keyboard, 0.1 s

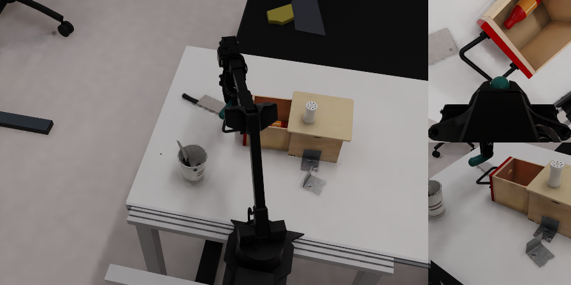R 40 988 910, 4 96 -27, 61 -24 -76, 24. Camera 1118, -1 79 62, 100 1 0

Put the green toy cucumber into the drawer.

> d9 r4 s2 i1 e4 x24
